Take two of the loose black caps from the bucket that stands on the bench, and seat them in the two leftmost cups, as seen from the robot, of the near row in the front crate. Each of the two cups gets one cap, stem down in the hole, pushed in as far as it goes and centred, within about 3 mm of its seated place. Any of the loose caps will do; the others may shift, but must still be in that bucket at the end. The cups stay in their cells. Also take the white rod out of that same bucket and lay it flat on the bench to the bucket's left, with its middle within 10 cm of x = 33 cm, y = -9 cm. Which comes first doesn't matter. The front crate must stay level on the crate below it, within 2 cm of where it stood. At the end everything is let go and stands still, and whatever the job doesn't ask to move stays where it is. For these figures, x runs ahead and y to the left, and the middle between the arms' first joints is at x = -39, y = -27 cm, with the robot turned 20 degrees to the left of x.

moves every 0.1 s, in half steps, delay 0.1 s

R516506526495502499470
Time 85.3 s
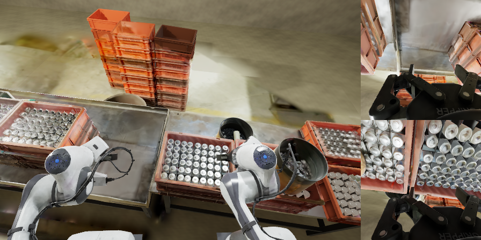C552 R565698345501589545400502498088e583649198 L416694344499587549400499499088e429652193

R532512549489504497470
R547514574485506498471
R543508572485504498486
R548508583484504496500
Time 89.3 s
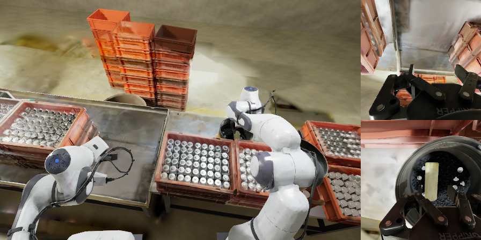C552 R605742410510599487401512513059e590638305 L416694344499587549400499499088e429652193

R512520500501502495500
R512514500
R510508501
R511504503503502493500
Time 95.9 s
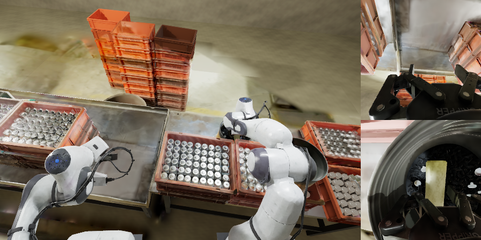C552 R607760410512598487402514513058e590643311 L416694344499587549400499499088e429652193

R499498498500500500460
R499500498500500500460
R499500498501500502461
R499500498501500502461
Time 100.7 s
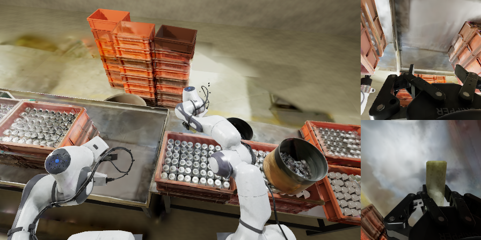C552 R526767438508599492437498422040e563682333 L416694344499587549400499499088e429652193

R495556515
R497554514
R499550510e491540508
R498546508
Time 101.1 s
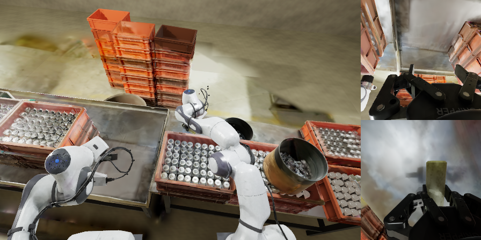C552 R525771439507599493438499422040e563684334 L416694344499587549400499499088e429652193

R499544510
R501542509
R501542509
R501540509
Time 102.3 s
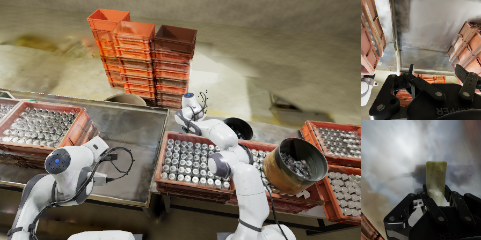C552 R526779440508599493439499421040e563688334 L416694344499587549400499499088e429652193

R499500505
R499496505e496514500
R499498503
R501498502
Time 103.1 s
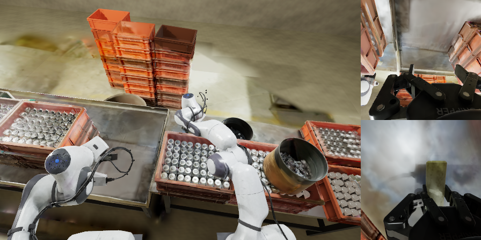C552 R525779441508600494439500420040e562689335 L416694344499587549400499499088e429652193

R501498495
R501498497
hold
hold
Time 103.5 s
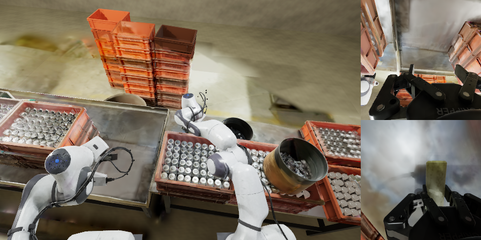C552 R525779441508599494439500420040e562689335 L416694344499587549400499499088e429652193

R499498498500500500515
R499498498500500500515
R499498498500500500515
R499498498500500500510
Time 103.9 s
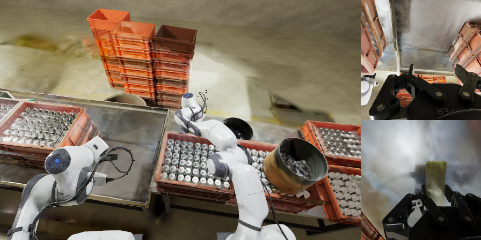C552 R525779441508599494439500420055e562689335 L416694344499587549400499499088e429652193

hold
R502502496
R502502496
R502502496
R502502496
R501502497
R501502497
R501456495
R501410495497498499500
R505368485496490498500e504432484
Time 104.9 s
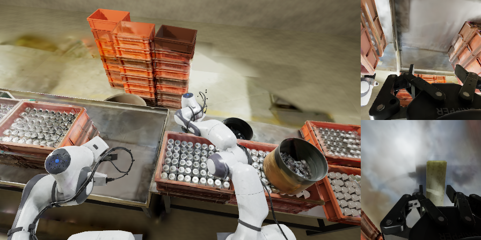C552 R526776440509599494439500420055e562687334 L416694344499587549400499499088e429652193

R505342478496482498500
R505336469496474498500
R505342462496470498500
R513352455493468497500
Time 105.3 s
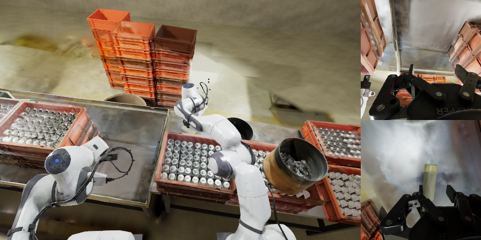C552 R527752438511599493448500414055e563677331 L416694344499587549400499499088e429652193

R521360454493466497500
R554382454494466494500
R583402455495464496500
R602442460495470496500
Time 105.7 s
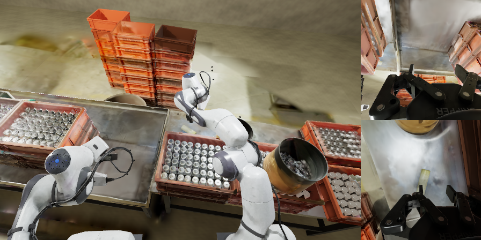C552 R532732433515599494464500407055e565665326 L416694344499587549400499499088e429652193

R609470460493476497500
R605490465496480498500
R567502476500486500500
R562506479502486499500
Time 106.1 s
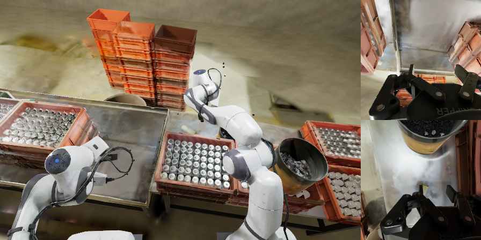C552 R549727429518598491473497404055e572655321 L416694344499587549400499499088e429652193

R565504480502484499500
R576500480502482499500
R561498484503488501500
R566494486503488501500
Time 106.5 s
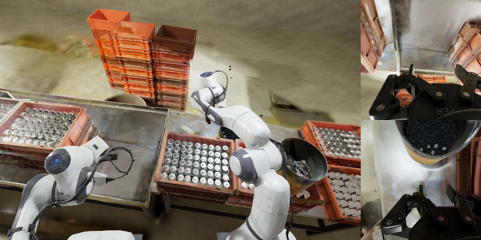C552 R559728426520598491480496402055e577650317 L416694344499587549400499499088e429652193

R571494485503486501500
R581496484504484500500
R561496489505488501500
R566496486504488500500
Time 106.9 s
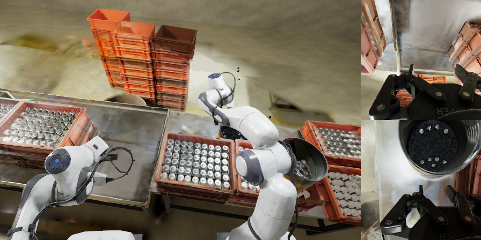C552 R571728424521597492486495401055e581646314 L416694344499587549400499499088e429652193

R571494485504486500500
R582494485504484500500
R564494490504488500500
R570494488504488500500
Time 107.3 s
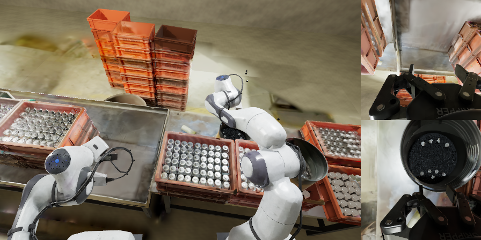C552 R582728422522597493492495400055e584642310 L416694344499587549400499499088e429652193

R573494489504486500500
R584494489503484498500
R567494490504488500500
R569494491504488500500
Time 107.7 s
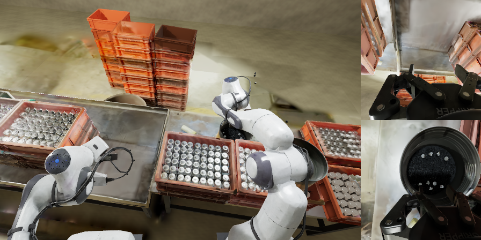C552 R593728419524597494498494400055e587640307 L416694344499587549400499499088e429652193

R574494491504488500500
R584494489503486498500
R566492493506488499500
R568500492506486499500
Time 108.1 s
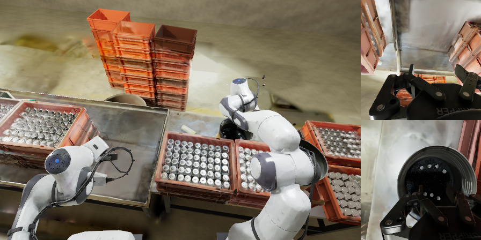C552 R604729417525597494504493400055e590638304 L416694344499587549400499499088e429652193

R572508492505484497500
R580514489505482497500
R565538491503482498500
R545560496503484498500
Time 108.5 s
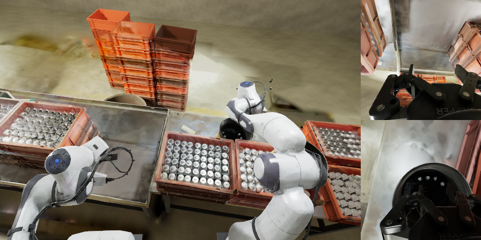C552 R615732416526596496512493401055e592637302 L416694344499587549400499499088e429652193

R525574499505484497500
R509560504506488499500
R503556510504490500500
R504548514505494501500
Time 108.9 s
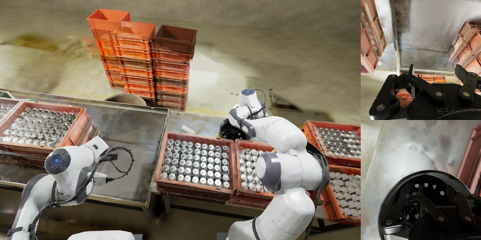C552 R617741413528596498518493402055e593637302 L416694344499587549400499499088e429652193

R505546520505496501500
R506544522505496501500
R506538522
R506532522
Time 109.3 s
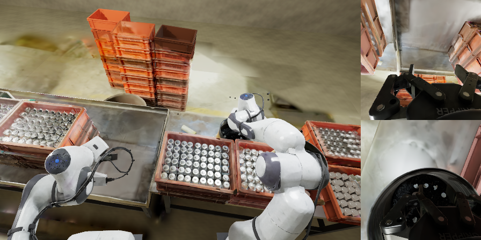C552 R617747413528596498520493402055e594638303 L416694344499587549400499499088e429652193

R506528522
R506526522
R506524522
R503526521
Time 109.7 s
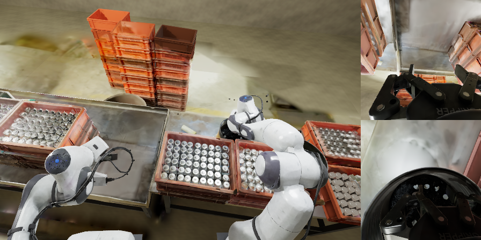C552 R617750413528596498521492403055e594639305 L416694344499587549400499499088e429652193

R503520521
R503514521
R503510521507502500500
R506506522507502500500
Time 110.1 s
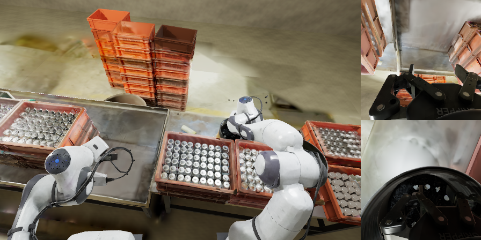C552 R617752413528596499522493403055e594640305 L416694344499587549400499499088e429652193

R504506519
R503506512
R501502509
R500500507
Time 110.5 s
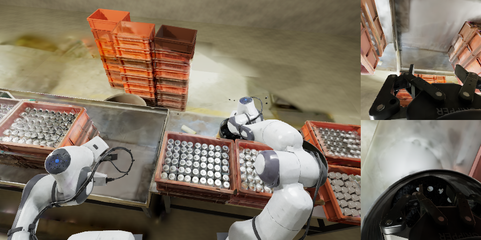C552 R618753415528596501521495402055e595640306 L416694344499587549400499499088e429652193

R499498505
R499496505
R499498503
hold
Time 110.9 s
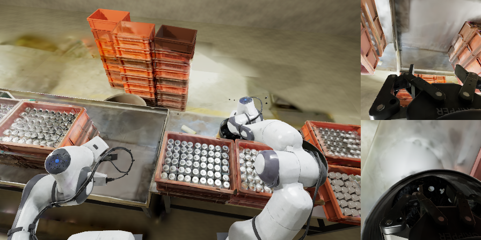C552 R618753415528596502521496402055e595640306 L416694344499587549400499499088e429652193

hold
hold
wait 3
R496512498497500499471
R495524499497500499471
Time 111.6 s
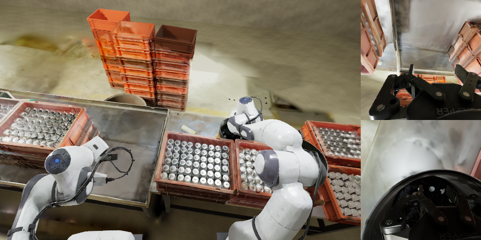C552 R618753416528596502521496402054e595641307 L416694344499587549400499499088e429652193

R493528497497500499472
R496530498500500500487
R498526501
R501520502
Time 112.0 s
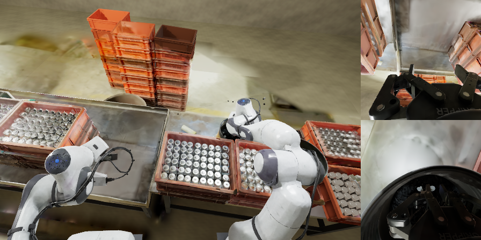C552 R617757415528596500521494402026e595642308 L416694344499587549400499499088e429652193

R501516502
R503516501
R503514501
R503514501
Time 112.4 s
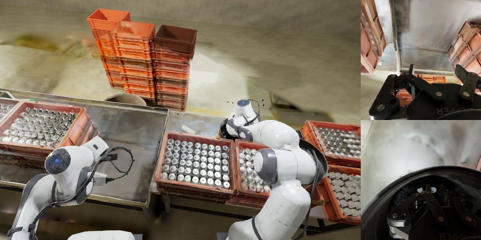C552 R618759415528596500521494402026e595643309 L416694344499587549400499499088e429652193

R501512502
R501512502
R498508501
R498506501
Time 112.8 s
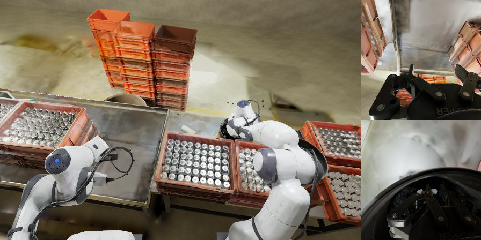C552 R618761415528596500521494402026e595643310 L416694344499587549400499499088e429652193

hold
hold
hold
hold
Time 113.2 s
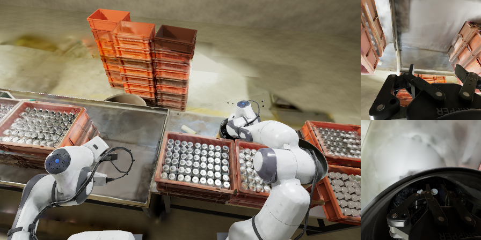C552 R618761416528596501521495402026e596643310 L416694344499587549400499499088e429652193

hold
R500502496
R500500496
R501500495497500499475
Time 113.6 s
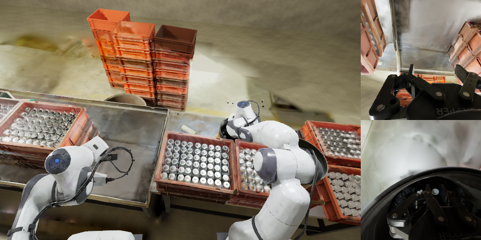C552 R618762416528596501521495402026e596643310 L416694344499587549400499499088e429652193

R501498495497500499475
R502496496497500499475
R502496496497500499486
R502496496497500499486
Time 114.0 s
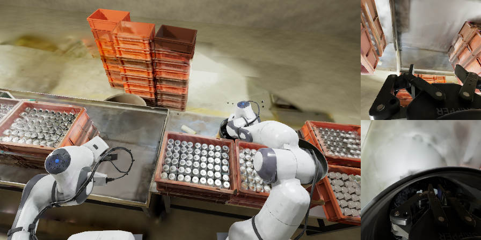C552 R618762415528596501521495402014e596643310 L416694344499587549400499499088e429652193

R502496496497500499486
R501496497
R501496497
R501496497
hold
R498496501
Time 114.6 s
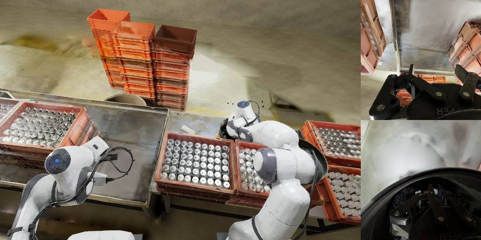C552 R618762415528596500520494402014e596643310 L416694344499587549400499499088e429652193

R499496503
R498496504
R498496504
R498498501
hold
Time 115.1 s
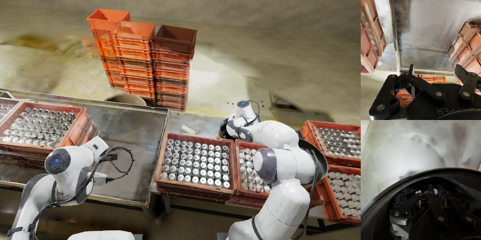C552 R618761415528596500520494402014e595643310 L416694344499587549400499499088e429652193

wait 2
R500452500
R500404500
R492362495500504500490
R482338490501508502490
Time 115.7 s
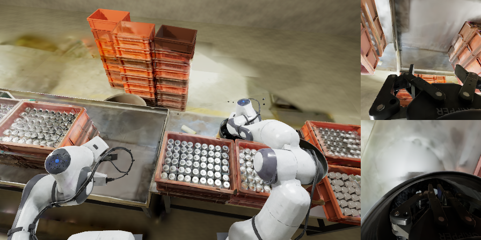C552 R620752416531595500521493402014e594641307 L416694344499587549400499499088e429652193

R462336476502518503490
R448346468504524502490
R435358462503532501490
R426368458502540499490
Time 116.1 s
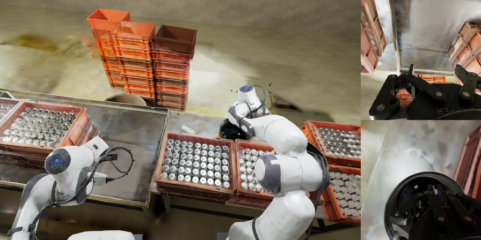C552 R616726412534594497512493401014e590635299 L416694344499587549400499499088e429652193

R415394456501548497490
R407416454501552497490
R404454453498554497490
R404484453495556499490
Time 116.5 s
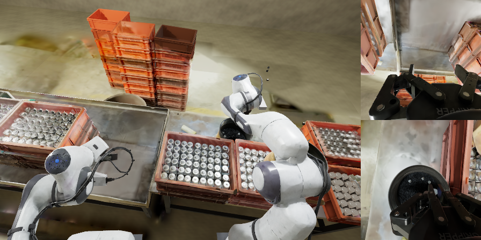C552 R604710404538592489489492401014e585632294 L416694344499587549400499499088e429652193

R405504455495556499490
R406512456493556500490
R405518462492556498490
R404520465492556498490
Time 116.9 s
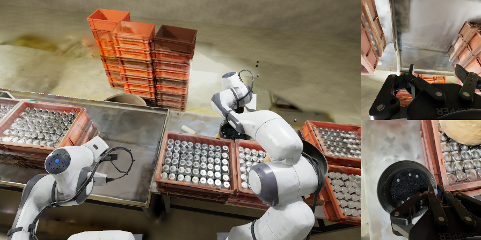C552 R592707395538589475462491408014e582632295 L416694344499587549400499499088e429652193

R401520468492558498490
R401520468492558498490
R400518467492558498490
R400516467492558498490
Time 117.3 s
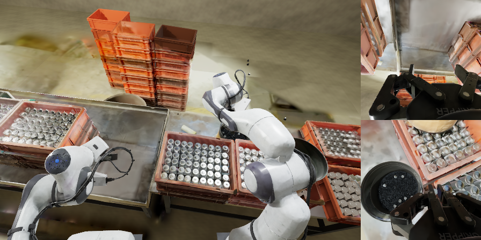C552 R579708387534586462438490422014e579634299 L416694344499587549400499499088e429652193

R399516465492558498490
R399514465489556497490
R399514465489556497490
R399514465491558496490
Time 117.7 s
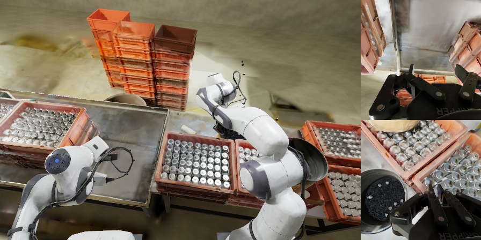C552 R567708379527582450419491442014e577636301 L416694344499587549400499499088e429652193

R399514465491558496490
R400512462490558495490
R402512461490558495490
R402512461490558495490
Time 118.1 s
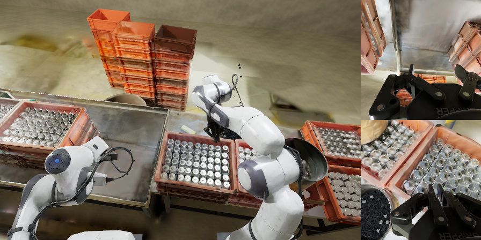C552 R553708372516579441406493466014e576637302 L416694344499587549400499499088e429652193

R402512458488558496490
R403514456487558494490
R406514452487556494490
R406516449490554495490
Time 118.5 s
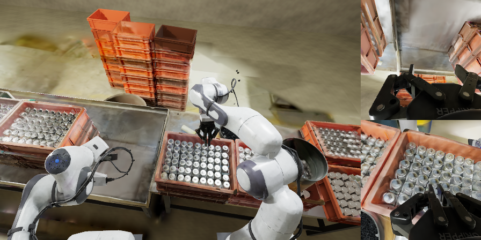C552 R540708365503575434400497492014e575637302 L416694344499587549400499499088e429652193

R423514458493544497490
R425518457496538498490
R423518453498536501490
R414522447498536501490
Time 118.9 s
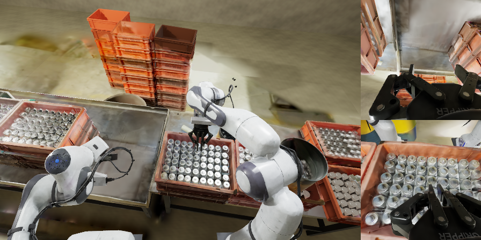C552 R529710359494572431400500509014e574636300 L416694344499587549400499499088e429652193

R429518456498530501490
R428522455499528503490
R424524455499526503490
R418526454499528503490
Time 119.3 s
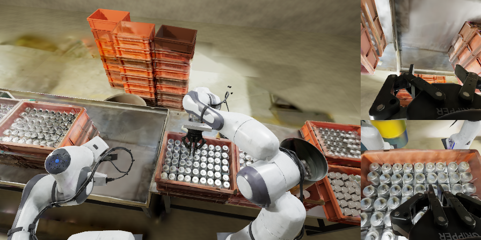C552 R519712353488571431402501519014e573634296 L416694344499587549400499499088e429652193

R431522460499524503490
R435520462499522503490
R444516469500522504490
R447514474500522504490
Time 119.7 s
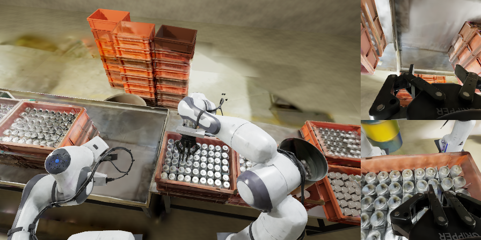C552 R510716347484570430403502524014e572632294 L416694344499587549400499499088e429652193

R453512477500520504490
R457510479500518504490
R462508483502518503490
R464506487501518502490
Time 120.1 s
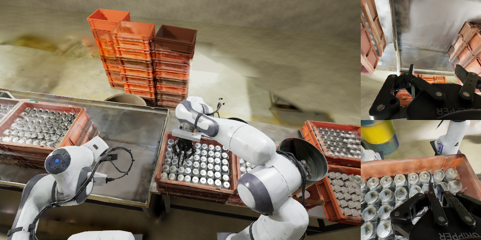C552 R505717344481569431404501528014e571632292 L416694344499587549400499499088e429652193

R467506487501518502490
R468504489500516504490
R468506489500516504490
R472504492502516503490
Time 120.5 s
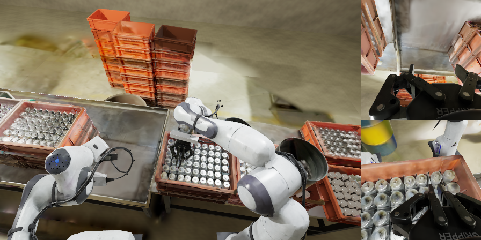C552 R503718342480569431405502530014e571631291 L416694344499587549400499499088e429652193

R478504495502514503490
R481502495502514503490
R482500497502514503490
R483500499502514503490
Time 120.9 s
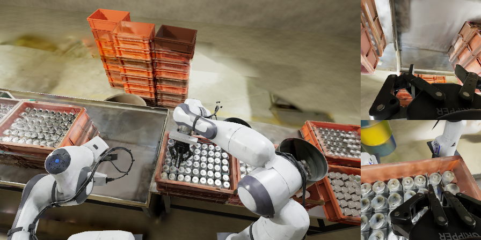C552 R502718342479569431405502530014e571631290 L416694344499587549400499499088e429652193

R483500499502512503490
R487500498501510502490
R495500499501506502490
hold
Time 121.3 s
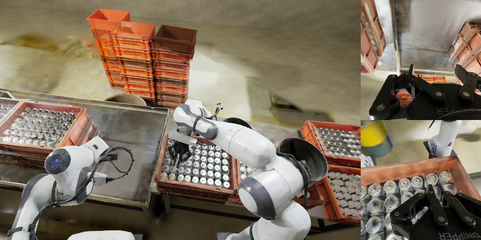C552 R500718341475570433406500535014e571630289 L416694344499587549400499499088e429652193

hold
hold
hold
hold
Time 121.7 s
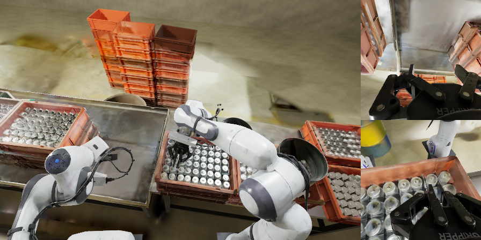C552 R500718341475570433407500536014e571630288 L416694344499587549400499499088e429652193

hold
hold
hold
R490500480
R483502464
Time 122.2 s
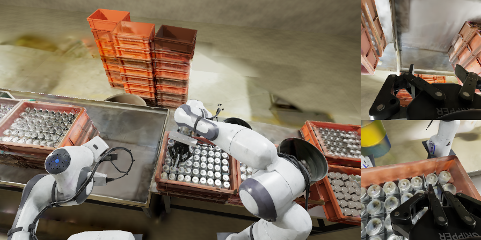C552 R500718341474570433407500536014e571630288 L416694344499587549400499499088e429652193

R480504451
R486504457
R491506461
R492506467
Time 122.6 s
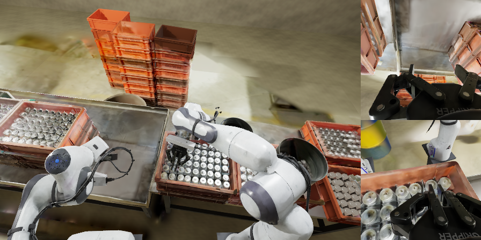C552 R497719336474569432406500535014e571629286 L416694344499587549400499499088e429652193

R491506470
R492506472
R493506476
R493508481
